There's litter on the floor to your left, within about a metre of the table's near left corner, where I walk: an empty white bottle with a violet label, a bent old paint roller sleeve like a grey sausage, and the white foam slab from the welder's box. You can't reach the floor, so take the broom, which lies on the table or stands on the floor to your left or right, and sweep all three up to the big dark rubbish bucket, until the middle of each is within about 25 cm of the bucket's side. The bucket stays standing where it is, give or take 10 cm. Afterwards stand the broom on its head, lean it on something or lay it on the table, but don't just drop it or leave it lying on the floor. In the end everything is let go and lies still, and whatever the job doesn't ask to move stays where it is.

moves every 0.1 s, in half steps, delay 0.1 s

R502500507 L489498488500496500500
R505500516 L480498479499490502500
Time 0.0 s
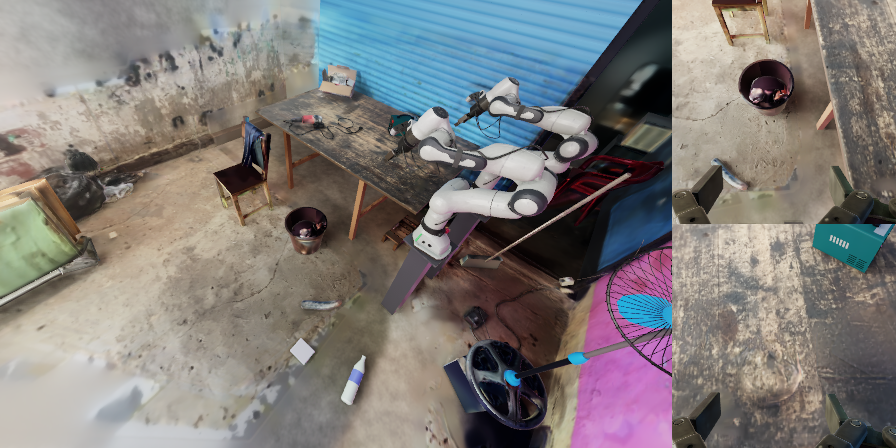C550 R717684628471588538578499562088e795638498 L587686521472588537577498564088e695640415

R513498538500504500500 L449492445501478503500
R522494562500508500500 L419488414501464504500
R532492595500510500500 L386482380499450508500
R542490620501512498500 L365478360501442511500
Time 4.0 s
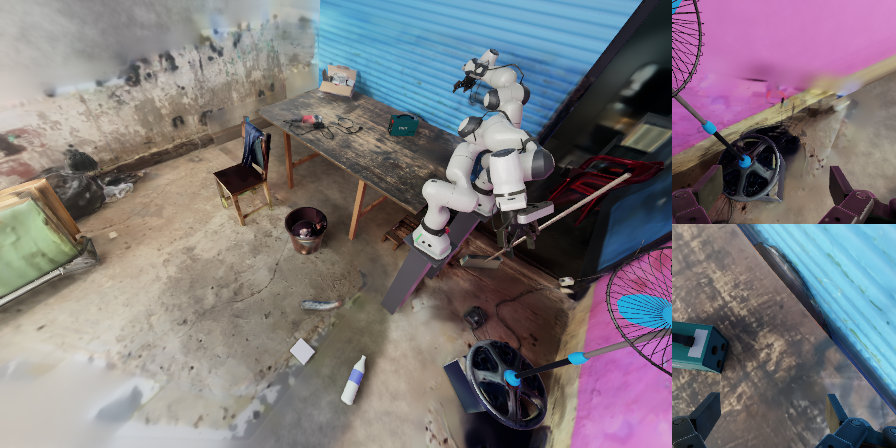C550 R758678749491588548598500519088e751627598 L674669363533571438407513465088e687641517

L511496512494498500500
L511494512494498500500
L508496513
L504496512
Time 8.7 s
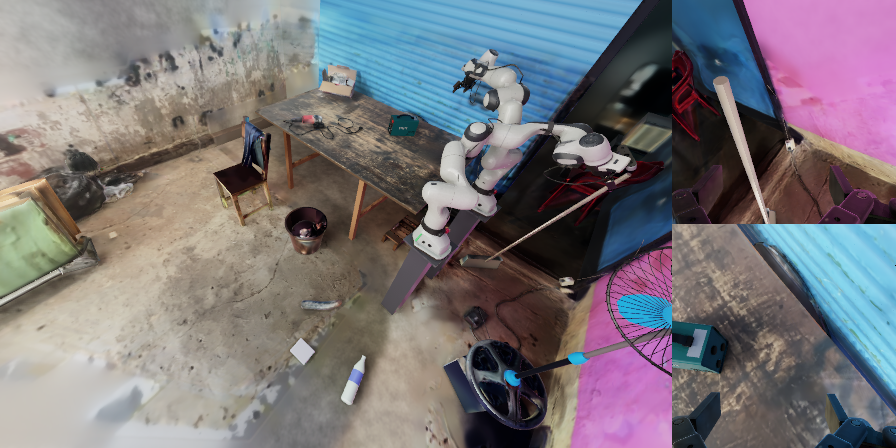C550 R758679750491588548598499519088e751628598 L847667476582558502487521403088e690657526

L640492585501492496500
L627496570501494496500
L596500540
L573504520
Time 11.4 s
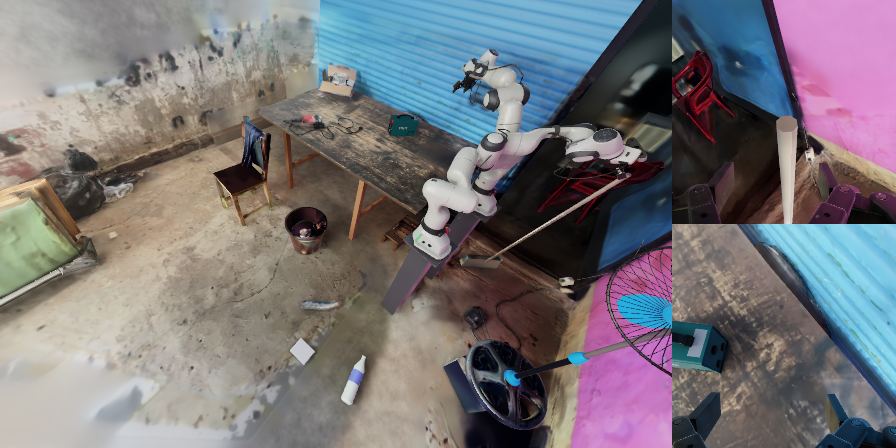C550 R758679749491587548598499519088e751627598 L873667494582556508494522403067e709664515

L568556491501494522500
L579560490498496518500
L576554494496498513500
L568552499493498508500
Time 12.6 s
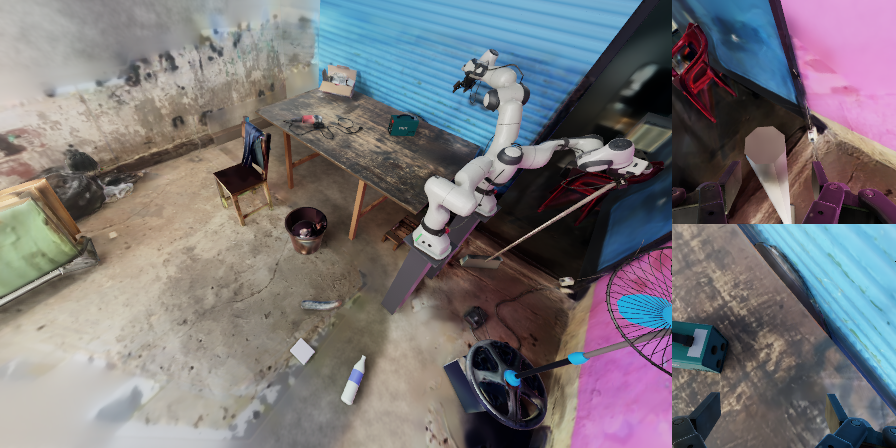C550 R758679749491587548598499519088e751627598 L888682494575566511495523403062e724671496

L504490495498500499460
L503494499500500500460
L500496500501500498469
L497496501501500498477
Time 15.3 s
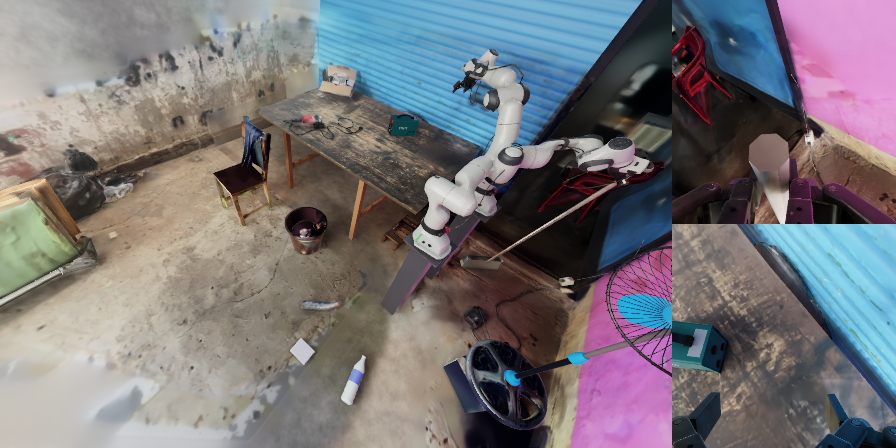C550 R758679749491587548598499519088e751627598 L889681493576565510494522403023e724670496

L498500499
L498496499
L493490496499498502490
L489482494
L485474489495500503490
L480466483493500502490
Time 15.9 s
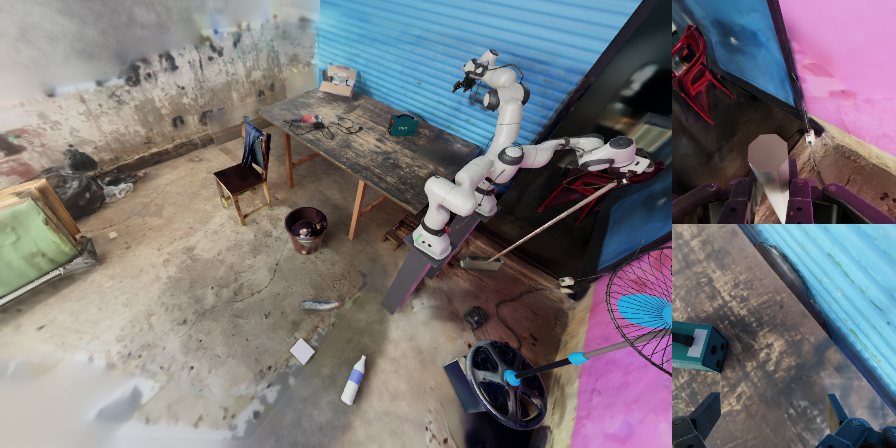C550 R758679749491587548598499519088e751627598 L888680493575565511495522403023e724669496

L473452479491502503490
L466442474491502503490
L453412470491504503490
L446386467491506503490
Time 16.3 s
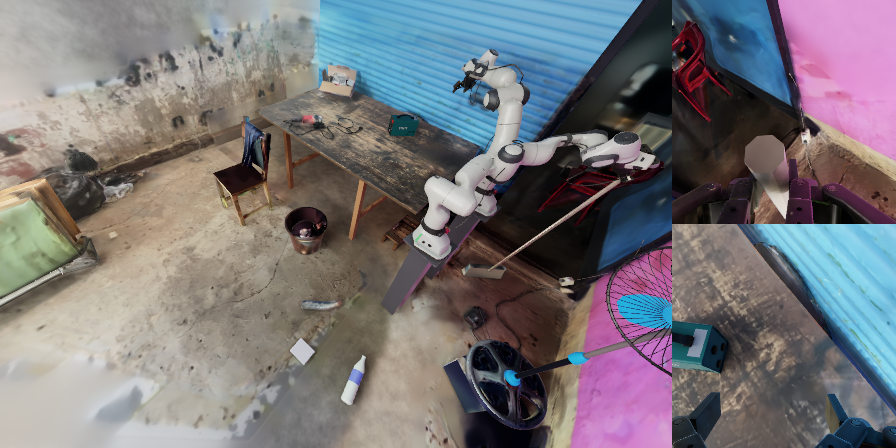C550 R758679749491587548598499519088e751627598 L886674490574566508495518402023e723666496

L437364468495506503490
L432350471499506502490
L420360463502506501490
L408374453502506501490
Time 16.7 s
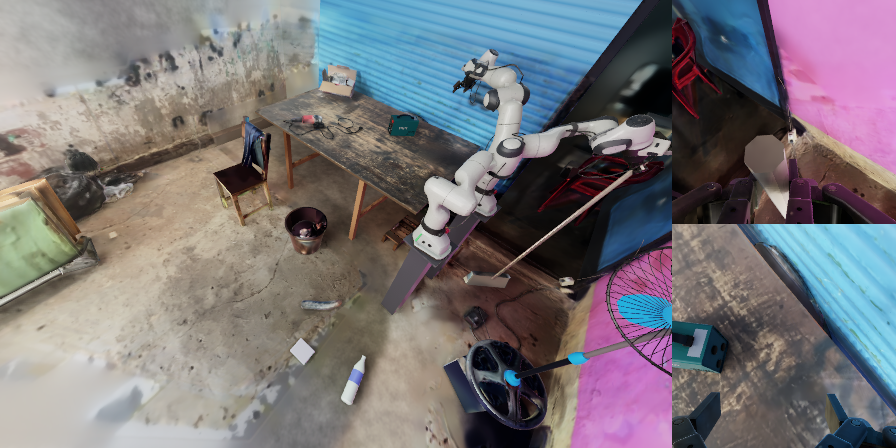C550 R758679749491587548598499519088e751627598 L877655484573568503494512401023e719658497

L389402440
L374424429
L361440418
L352448413497504501490
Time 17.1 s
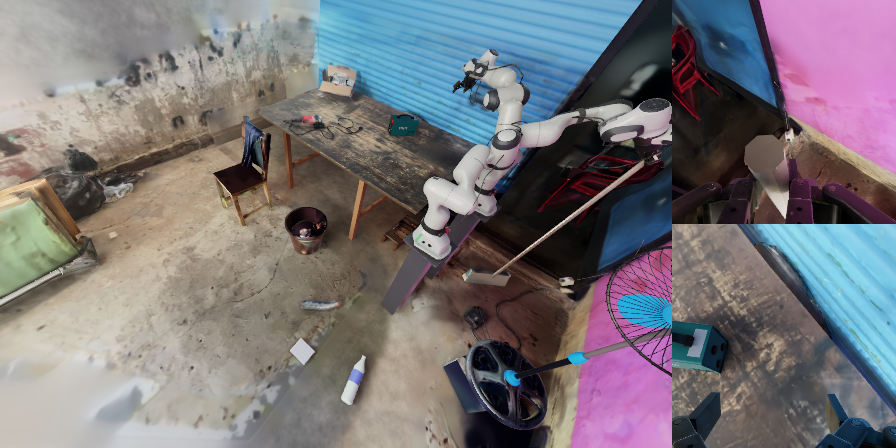C550 R758679749491587548598499519088e751627598 L863638474573568503492513401023e711649501

L348450412
L348446413
L349446416
L350446418497502497490
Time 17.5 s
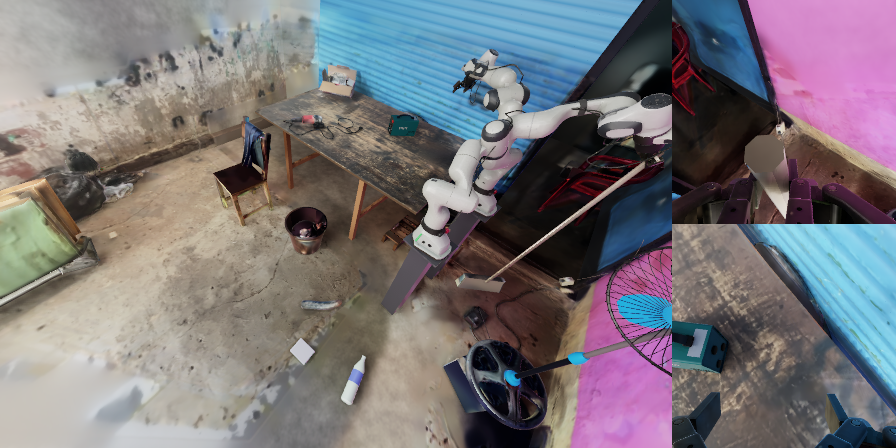C550 R758679749491587548598499519088e751627598 L841632459572569502491512401023e699642508

L348454420
L344462423
L342468424
L339472425
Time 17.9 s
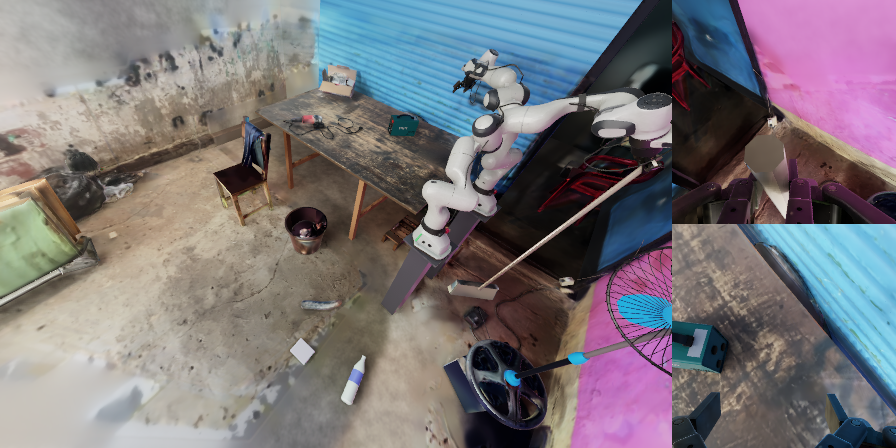C550 R758679749491587548598499519088e751627598 L818629443572570501490512401023e689637512

L339472427499502496490
L341470428
L343468427
L345464427497502495490
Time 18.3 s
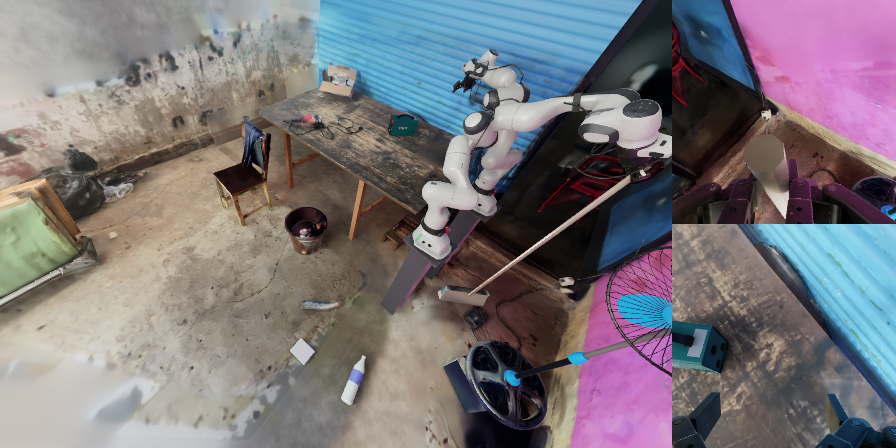C550 R758679749491587548598499519088e751627598 L794630428572570501489512401023e681635514

L346460425496500494490
L348456426496500494490
L357452429496500494490
L364450434496500494490
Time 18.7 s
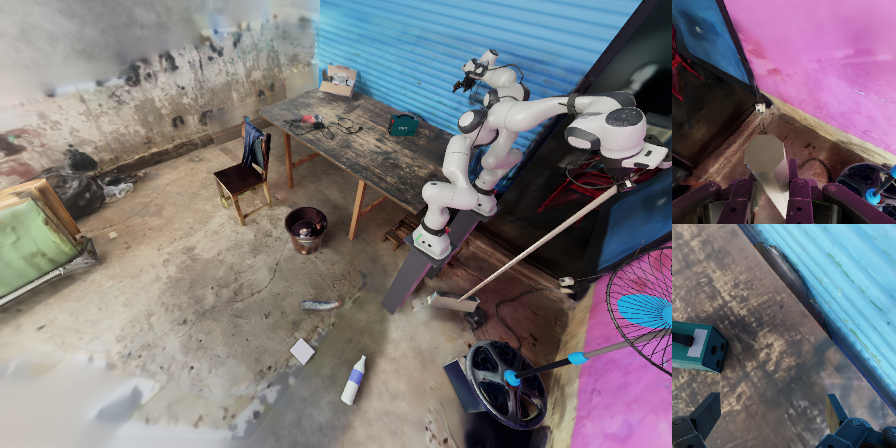C550 R758679749491587548598499519088e751627598 L769631414571570501488513401023e677632513

L389448446496500494490
L407448456496502494490
L437446473497502495490
L458444486497502495490
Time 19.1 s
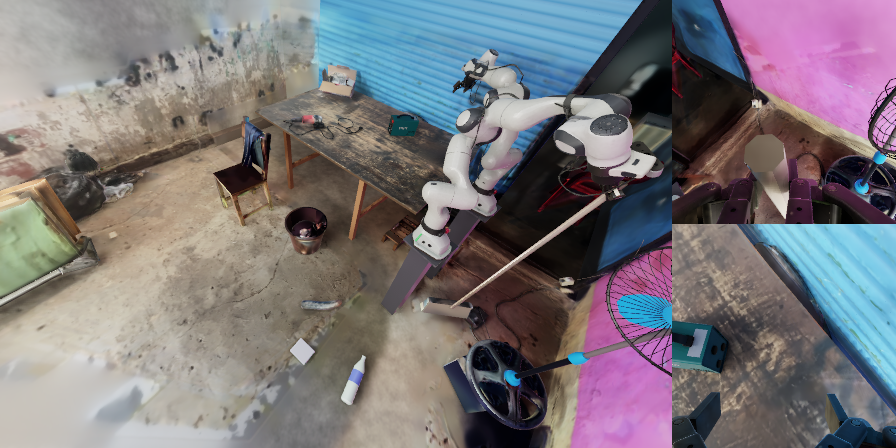C550 R758679749491587548598499519088e751627598 L751632403572569501489513401023e673627509

L479444499495502496490
L489444507495502496490
L494444511494502498490
L494444511492504497490
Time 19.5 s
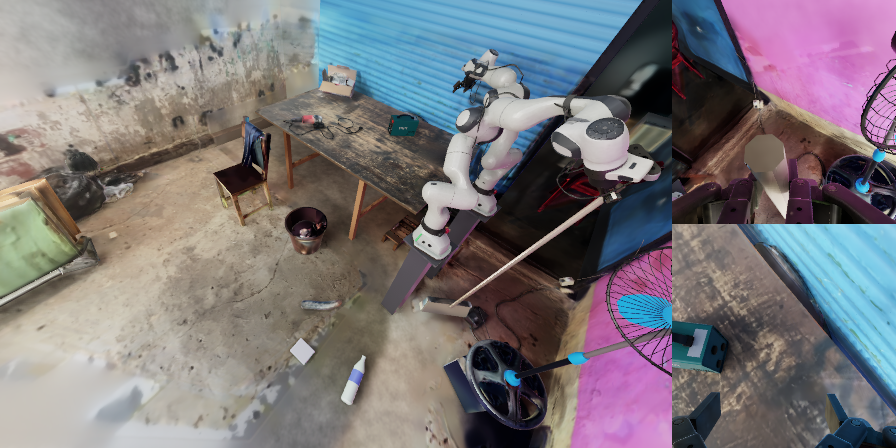C550 R758679749491587548598499519088e751627598 L748632401573569502490514402023e672626507

L495442509492504497490
L495442509492504497490
L497446509492504497490
L497456508494504498490
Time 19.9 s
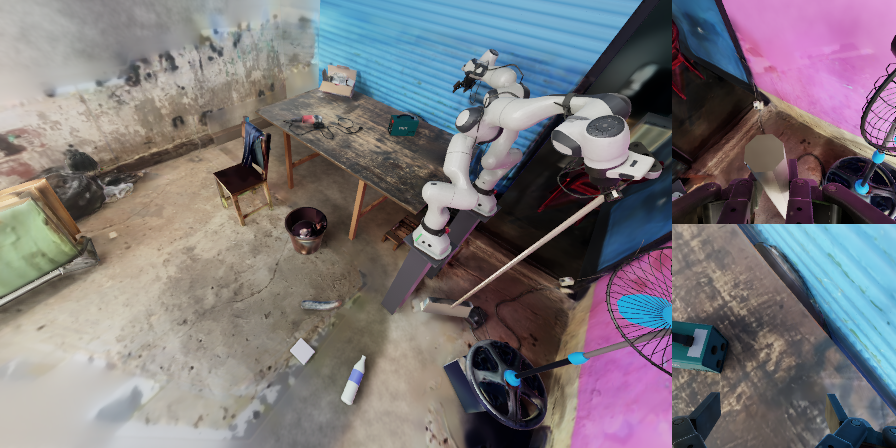C550 R758679749491587548598499519088e751627598 L748629401573568502490513401023e672626507

L500474506
L501494504
L501506503
L500512500
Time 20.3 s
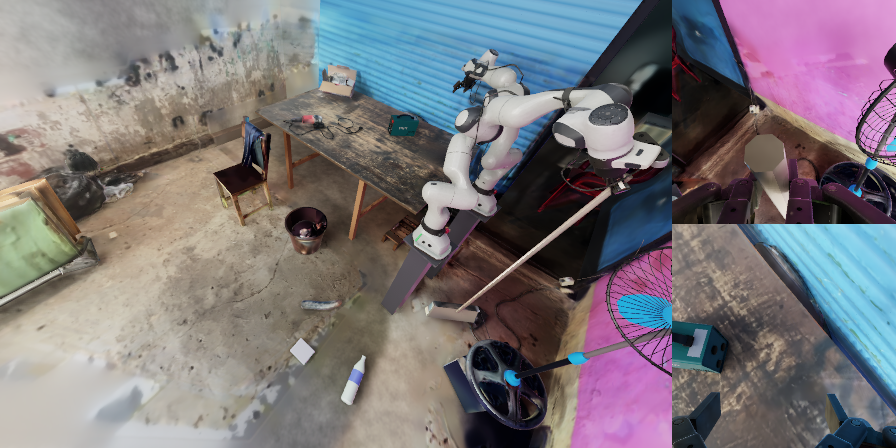C550 R758679749491587548598499519088e751627598 L748623402574567499489510401023e672626508

L501512498
L499512497
L499510496
L500508494
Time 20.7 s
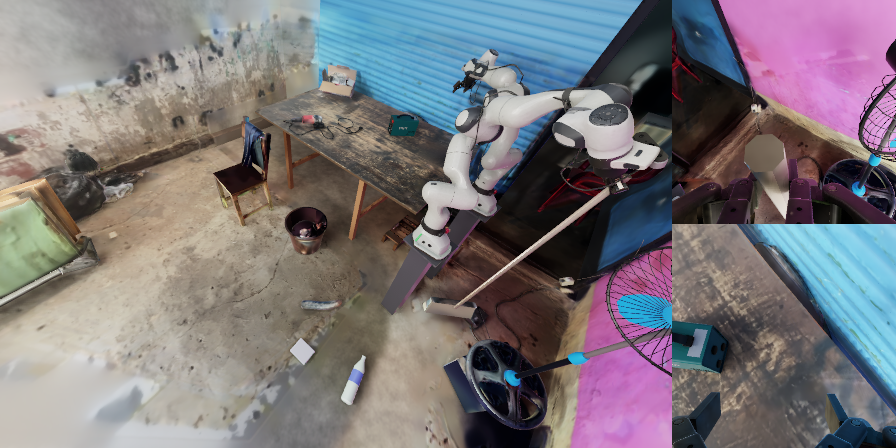C550 R758679749491587548598499519088e751627598 L747624403573568500488512401023e672626508

L499504496
hold
hold
hold
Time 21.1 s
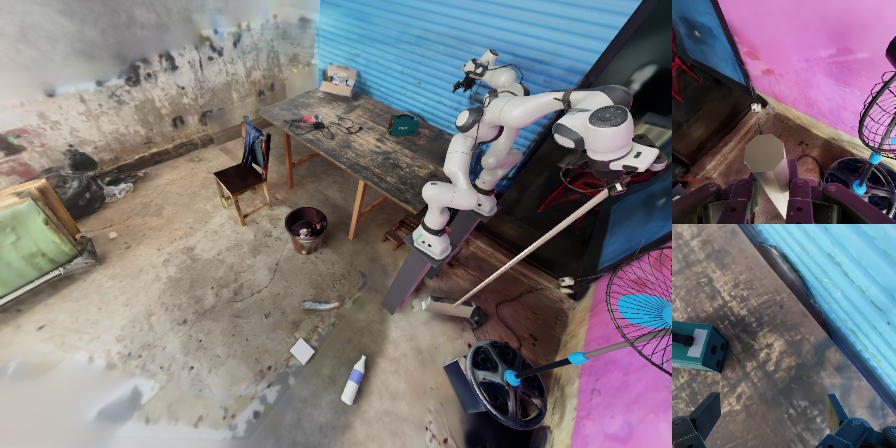C550 R758679749491587548598499519088e751627598 L747625402573568500488513402023e673626508

hold
hold
hold
hold
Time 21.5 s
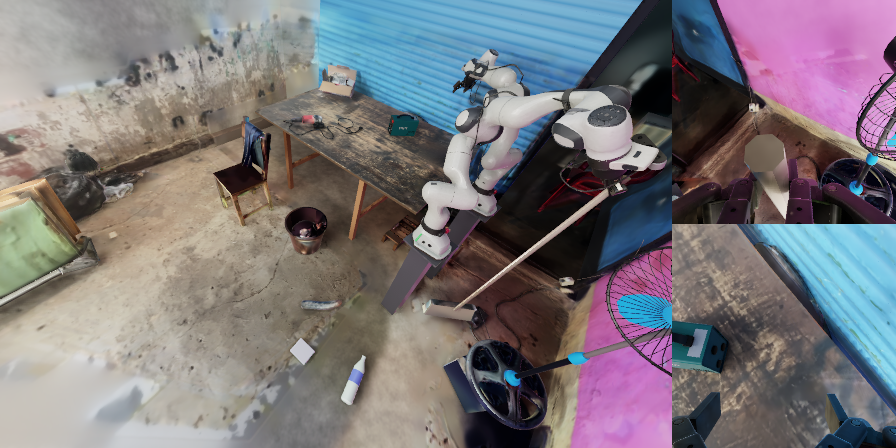C550 R758679749491587548598499519088e751627598 L747625402573568499488511401023e673627508

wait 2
L503498503
L503498503
L503498503
L503498503
L494498498
L485498493
L458502480502502501490
L432504465
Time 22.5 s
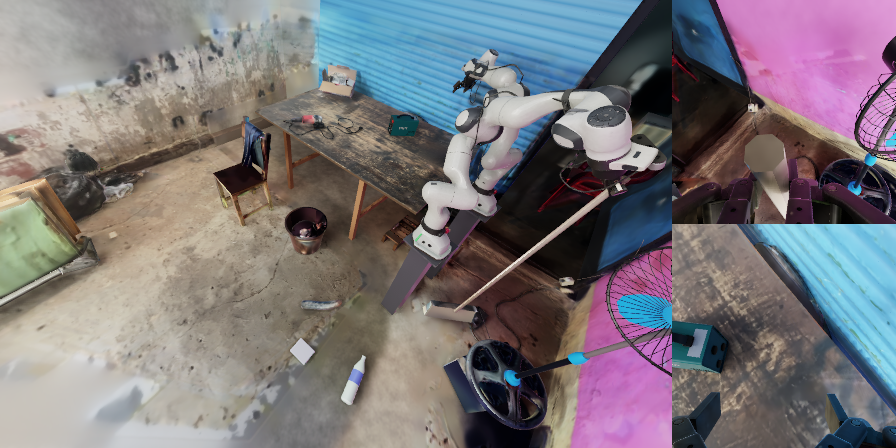C550 R758679749491587548598499519088e751627598 L747625402573568498488511401023e673627508

L391506442502504501490
L360512428501504503490
L334516411501504503490
L320518400501504503490
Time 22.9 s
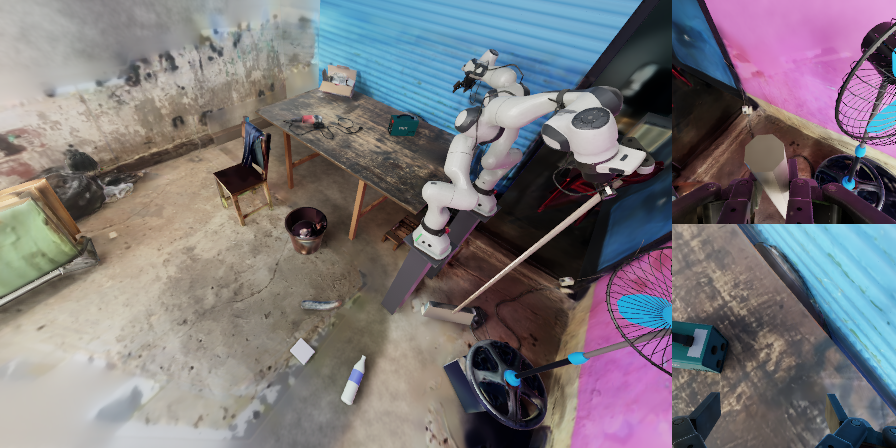C550 R758679749491587548598499519088e751627598 L733626395574567495483511402023e672625506

L317520393501502503490
L317520393501502503490
L318516393503506503490
L320510394505510504490
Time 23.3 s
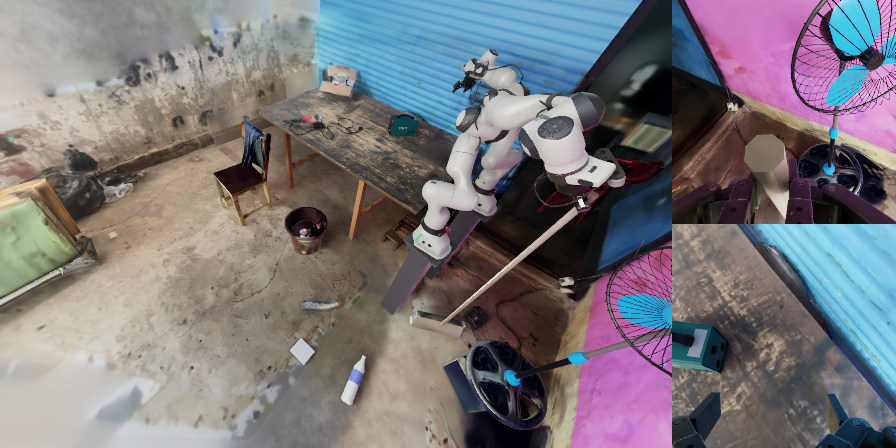C550 R758679749491587548598499519088e751627598 L705629381574567489477510403023e670620499

L320506396505520504490e471456396
L319506398505526504490e474462401
L317510399505532504490
L316512401505534504490
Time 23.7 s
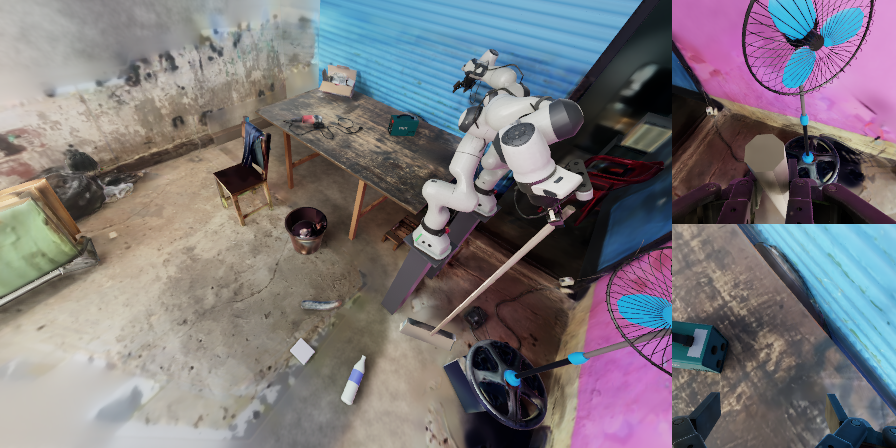C550 R758679749491587548598499519088e751627598 L678631366572566479463510408023e667615488

L315514398505536504490
L313514396504538506490
L314514394504542506490
L314514394507546504490
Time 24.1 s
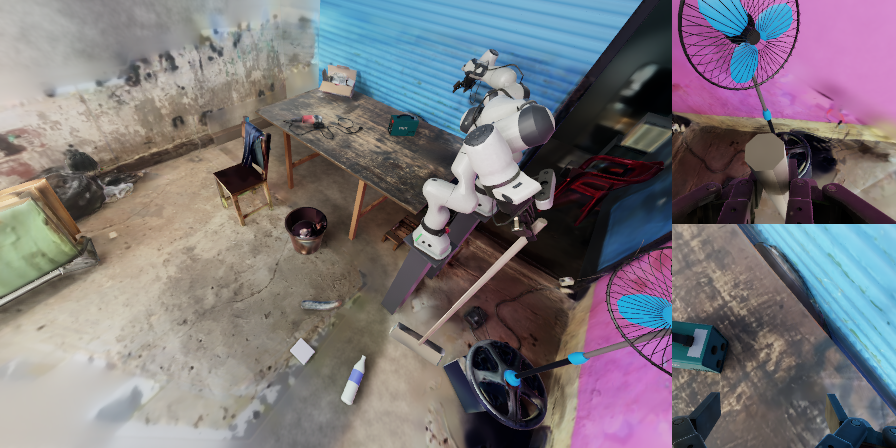C550 R758679749491587548598499519088e751627598 L650633353566565463444511418023e663612478

L331510400507552504490
L349506408508556503490
L369504418508560501490
L381502427509562499490
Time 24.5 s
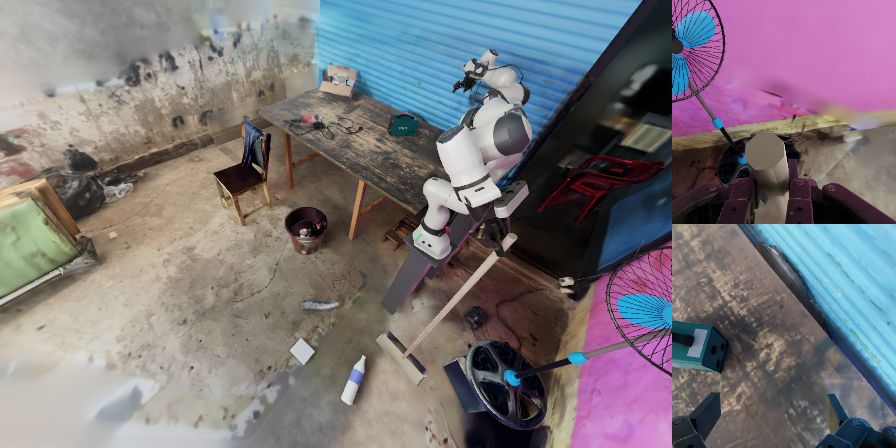C550 R758679749491587548598499519088e751627598 L623635340552566445422510438023e659610471

L390502432509562499490
L396508434509562499490
L399514437509562499490
L403518438508562501490e506498464
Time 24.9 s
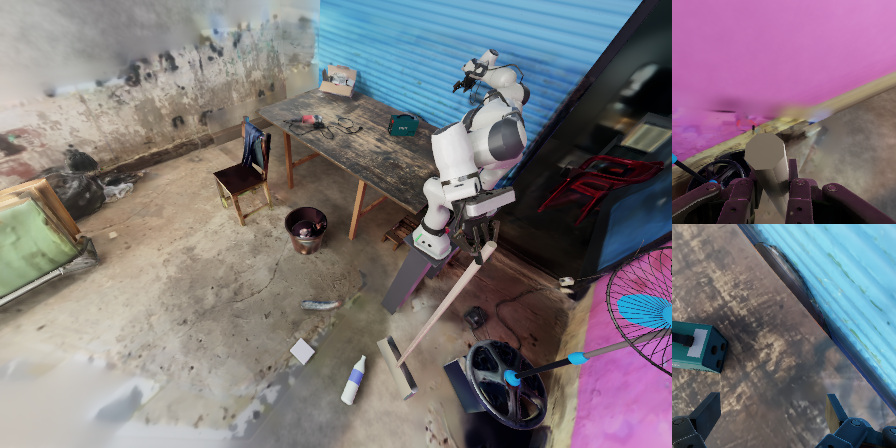C550 R758679749491587548598499519088e751627598 L605634331532565432406513468023e659610469

L408518442506562500490e509500465
L413516446506562502490
L429514453506562502490
L442514460504564501490
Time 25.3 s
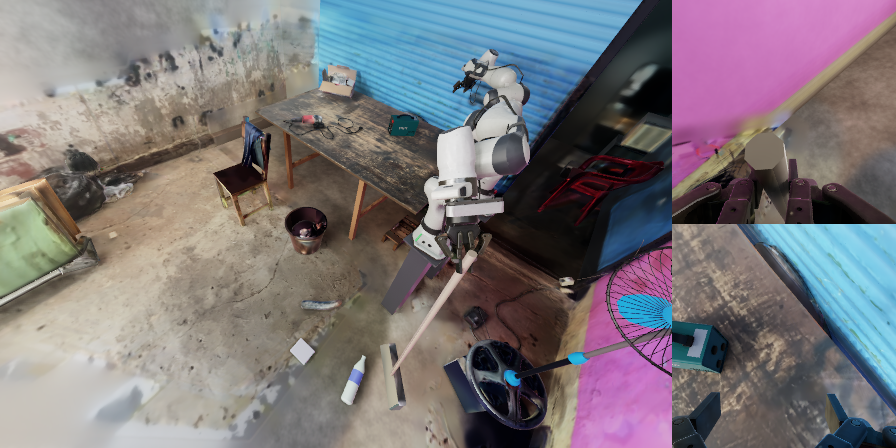C550 R758679749491587548598499519088e751627598 L590636325509566426401515502023e661610465

L459512465504562501490
L470512469502562501490
L483508475502558501490
L490506480502556501490
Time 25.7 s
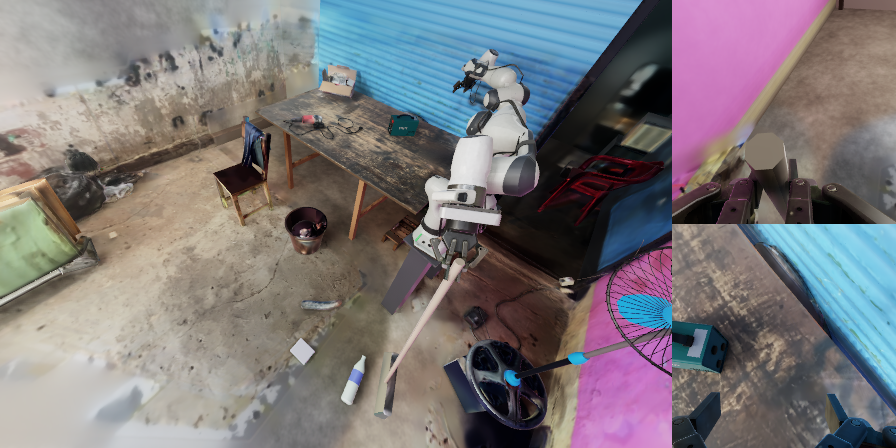C550 R758679749491587548598499519088e751627598 L582638320484567428407516535023e663610462

L497502484501552503490
L501498485501550504490
L506504483500546506490
L507510479499546508490
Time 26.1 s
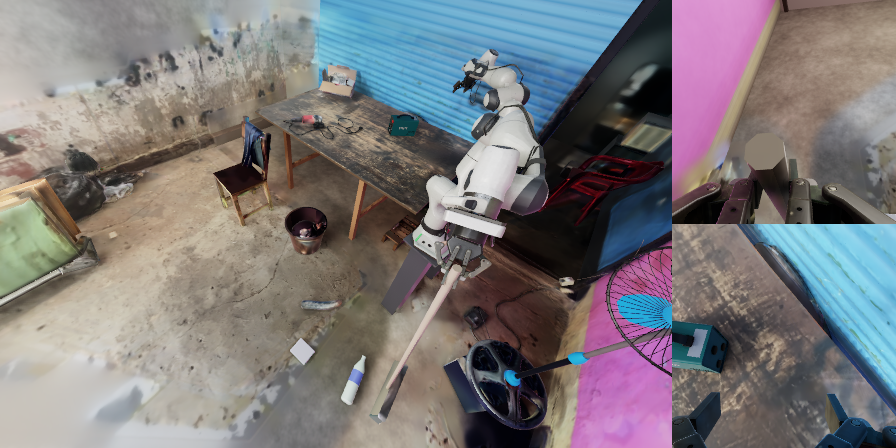C550 R758679749491587548598499519088e751627598 L581641318467569436421518559023e667611459

L511542472499538508490
L513570466499530508490
L515592463499520510490
L515602463499512510490
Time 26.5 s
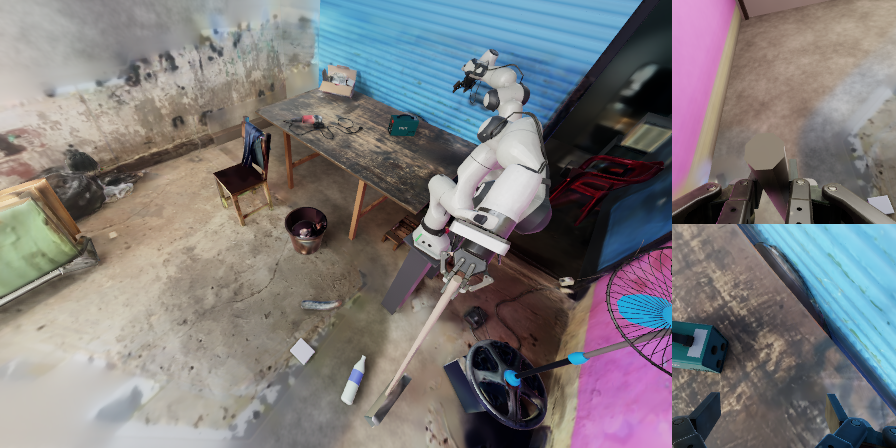C550 R758679749491587548598499519088e751627598 L582650314455570444435517574023e671612454

L511580468499506510490
L508554471499502510490
L504516474497498508490
L504492474497496508490
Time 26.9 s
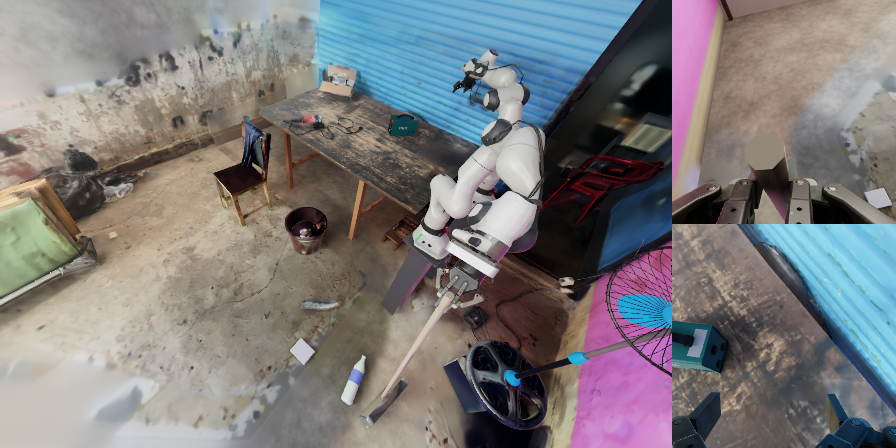C550 R758679749491587548598499519088e751627598 L584665313451570448440516578023e673613450

L504476474496496507490
L507472473496494507490
L508472471496494507490
L508472471496494507490
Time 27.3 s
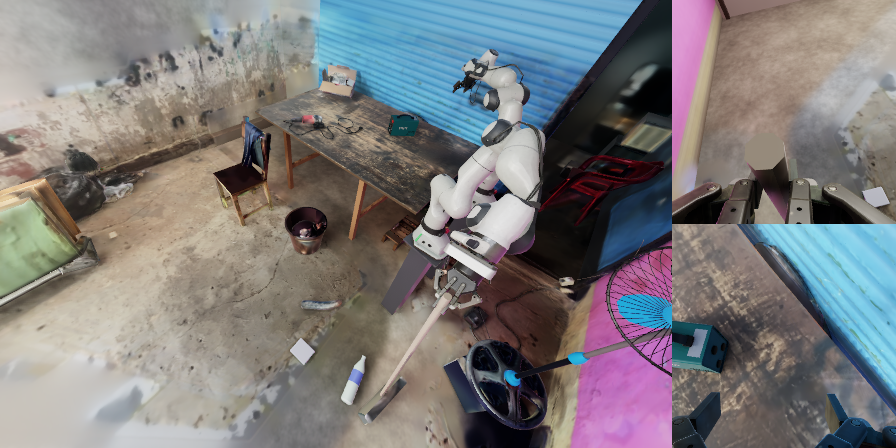C550 R758679749491587548598499519088e751627598 L583667313451570449440515578023e673613449

L507474473496494507490
L503478478496496505490
L499488485
L497498491
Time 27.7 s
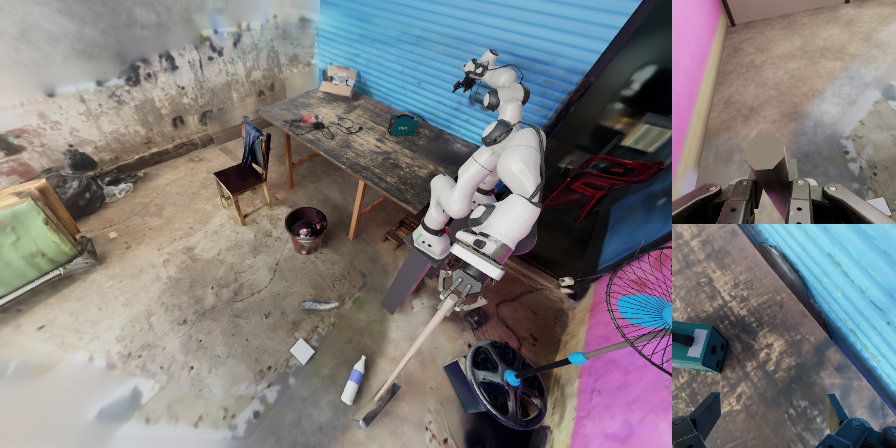C550 R758679749491587548598499519088e751627598 L584663310449567446438514577023e673613449

L499506496
L501510498
L502508501
L503504503
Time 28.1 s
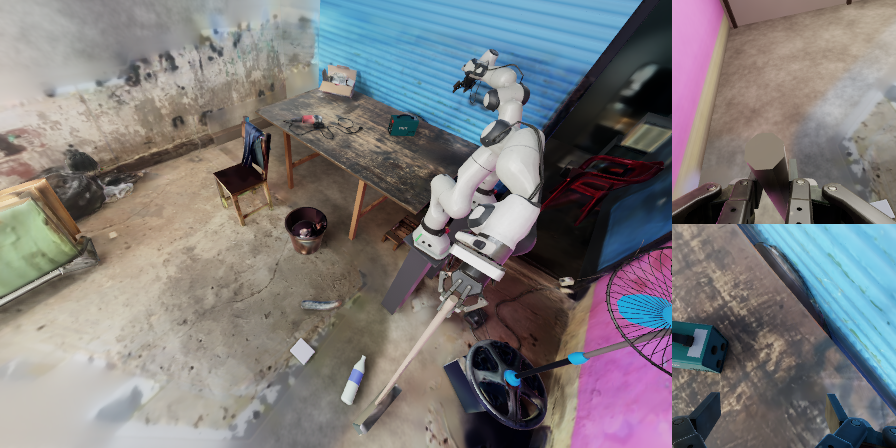C550 R758679749491587548598499519088e751627598 L584663309450567446438515577023e672613449

L501498503
L501494504
L501494504
L501496504
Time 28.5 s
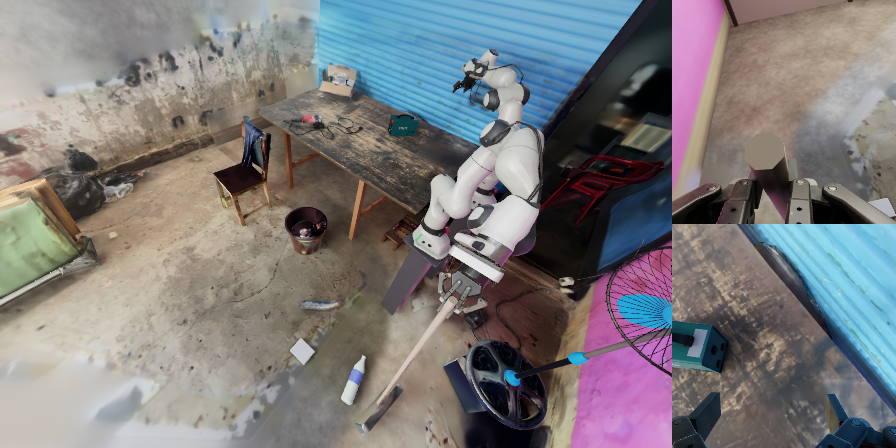C550 R758679749491587548598499519088e751627598 L584664309450568446437515576023e671613449

L500498506
L500500506
L500500506
L500500506
L501498504
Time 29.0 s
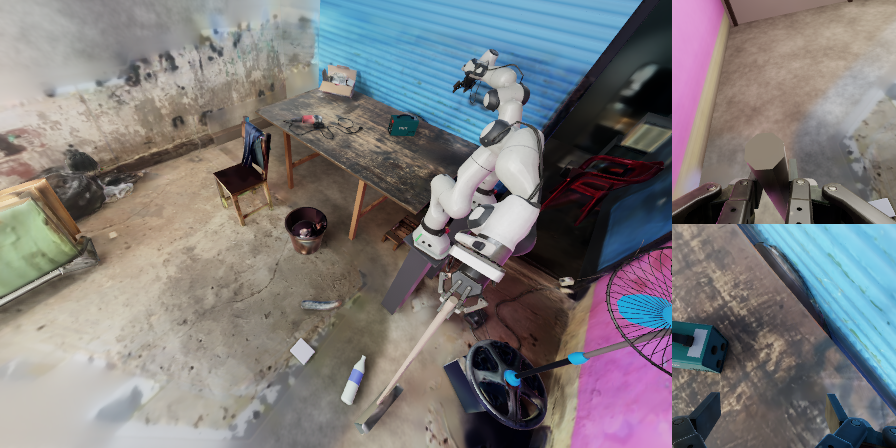C550 R758679749491587548598499519088e751627598 L584664309450568446437515577023e671613449

L501496504
L501496504
L501496504
L501496504
L501498504
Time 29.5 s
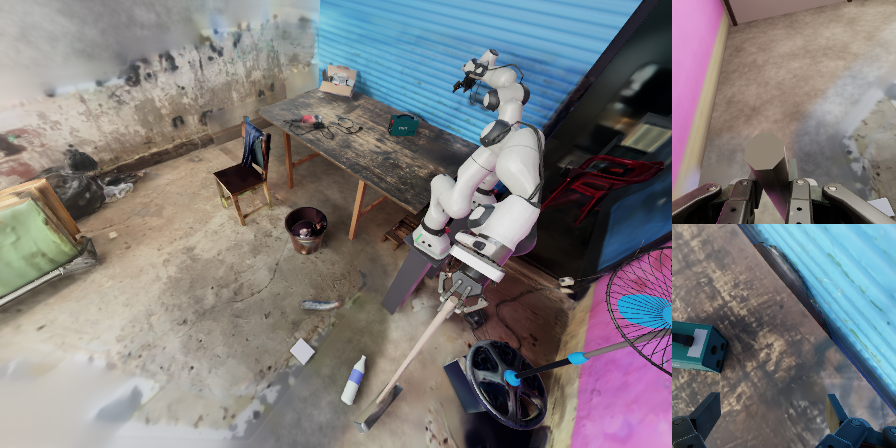C550 R758679749491587548598499519088e751627598 L584663309450568446437515577023e671613449

hold
L499502504
L499504504
L499504502
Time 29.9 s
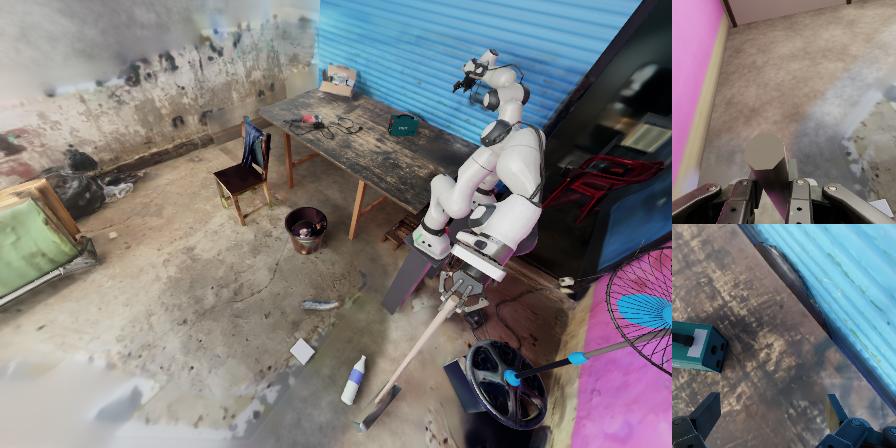C550 R758679749491587548598499519088e751627598 L584663309449567446438514577023e672613449

L499504502
L500504500
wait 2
L496506507
L489506513
L472512533497498501490
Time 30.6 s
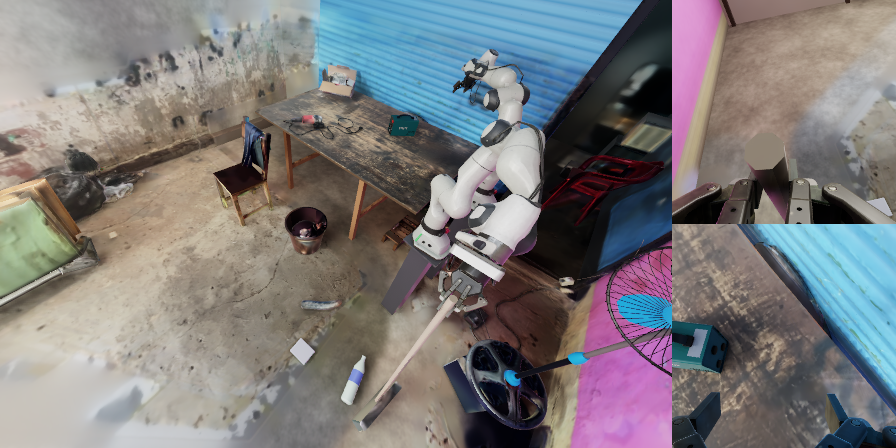C550 R758679749491587548598499519088e751627598 L584663310449568447438514577023e672613449

L458516549495498503490
L446518581494502504490
L439520608496510507490
L448512626499518508490
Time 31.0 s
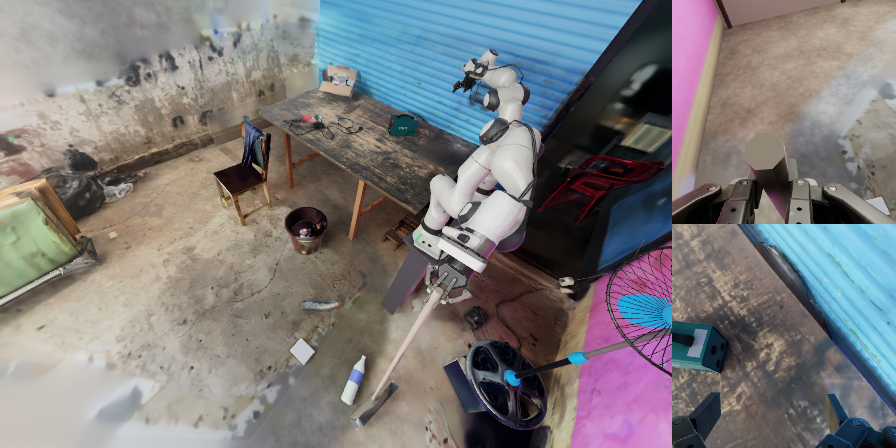C550 R758679749491587548598499519088e751627598 L576666318448567447440516578023e672613451

L461506637503524509490
L475498631508524509490
L484494625509522509490
L483494621510518508490
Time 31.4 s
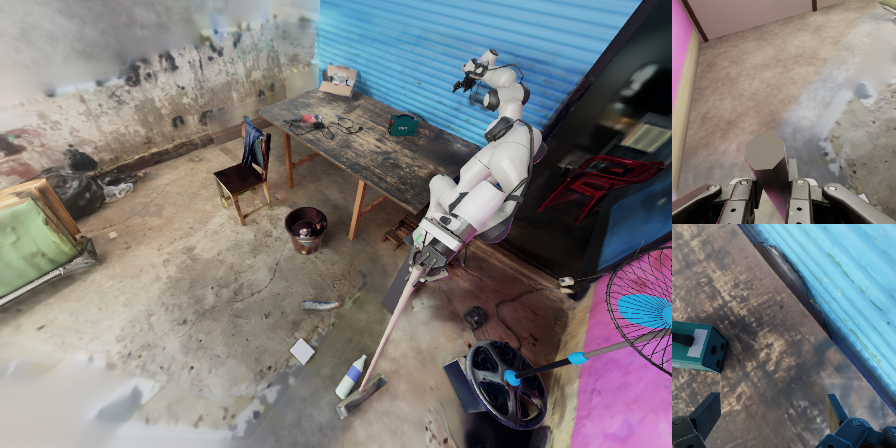C550 R758679749491587548598499519088e751627598 L567667336441565453450515585023e680615456

L480498618511516506490
L471502619511510504490
L467504620509506503490
L458506632510502501490
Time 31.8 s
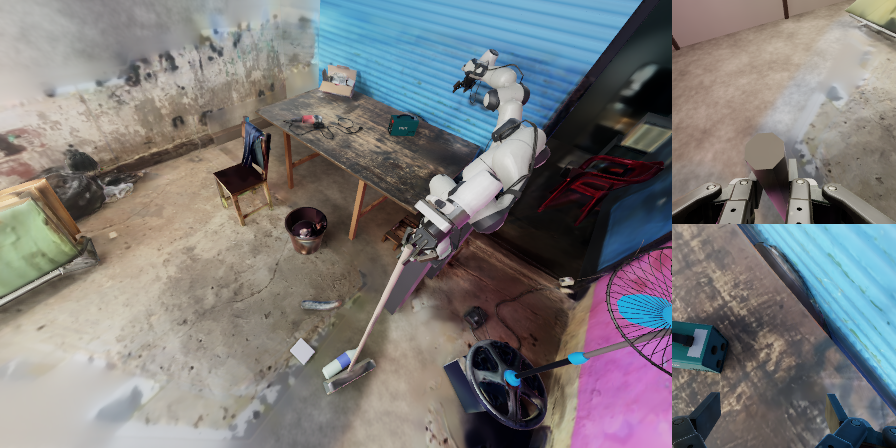C550 R758679749491587548598499519088e751627598 L562665353434565462459511590023e689618460

L453508642508500501490
L451510654506500500490
L450512663506498500490
L453512666506500502490
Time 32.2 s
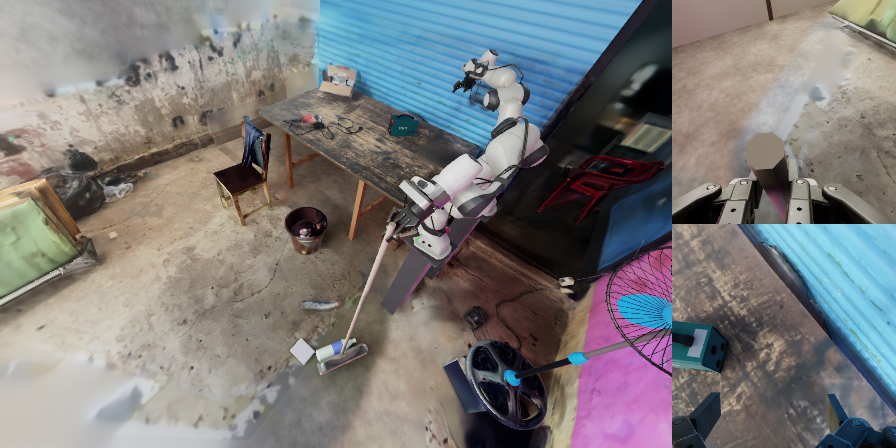C550 R758679749491587548598499519088e751627598 L552664376432566466463510593023e692620466

L457512667506500502490
L460512666506500502490
L461510662506500502490
L463508663506502502490
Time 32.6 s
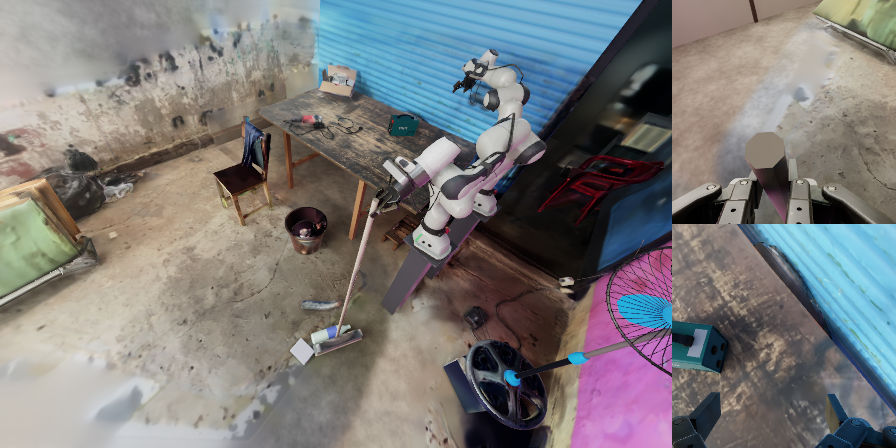C550 R758679749491587548598499519088e751627598 L542665404431566469468510594023e694622472

L462506664506504500490
L463504667508506501490
L465502670508508501490
L467504670510506501490
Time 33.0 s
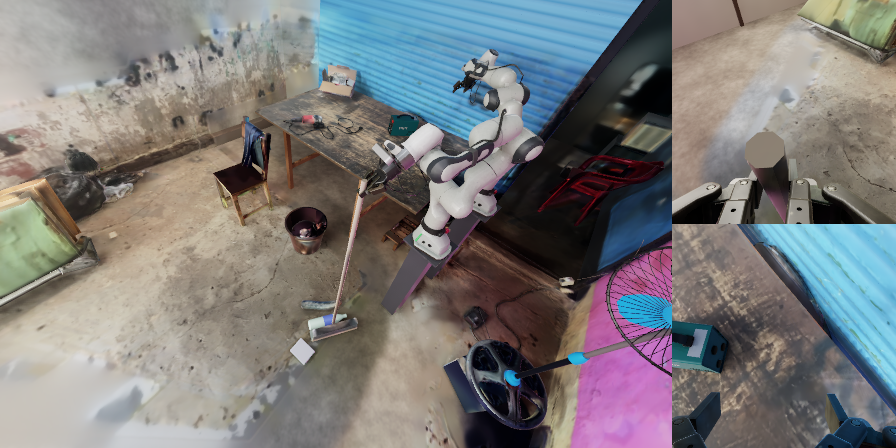C550 R758679749491587548598499519088e751627598 L535665430429565473474512596023e695623476

L468502673510504501490e492498512
L468500673512502502490e484494516
L466496672513500500490
L463494673515498501490
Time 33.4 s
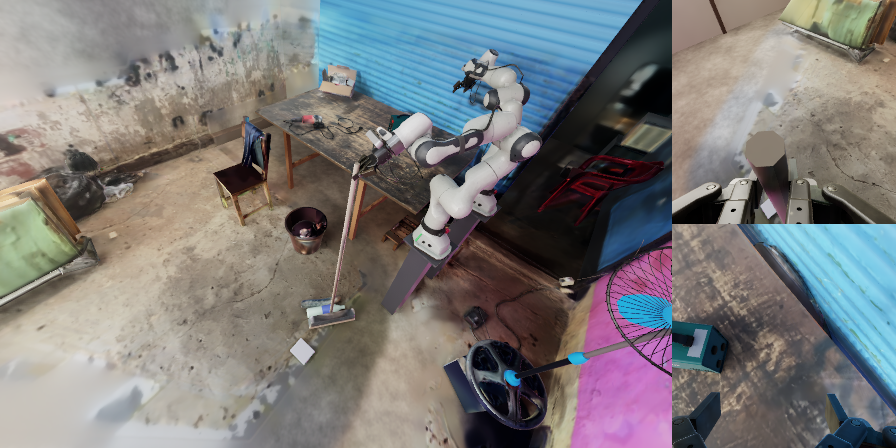C550 R758679749491587548598499519088e751627598 L531666458427564476481514597023e695624478

L458492678517498499490
L450494682518498497490
L444498682520496496490
L438500680520494496490
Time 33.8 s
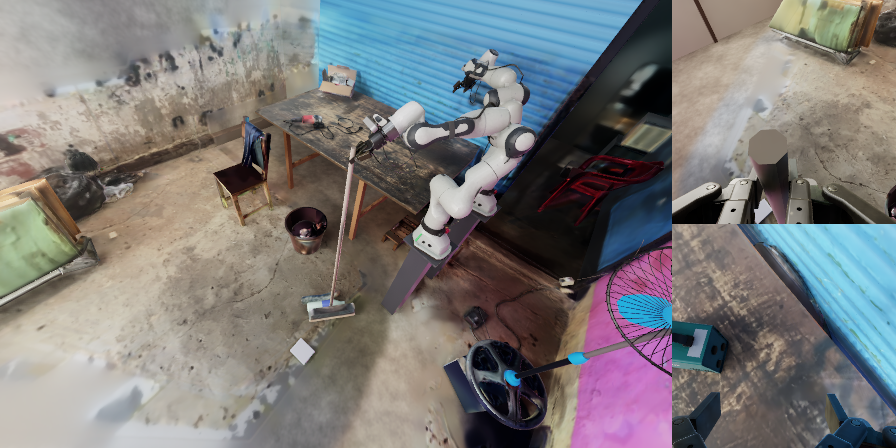C550 R758679749491587548598499519088e751627598 L529666486425563478484516597023e694624483

L434500674520492496490
L434498661520490496490
L432494652520488496490
L436490637520486496490
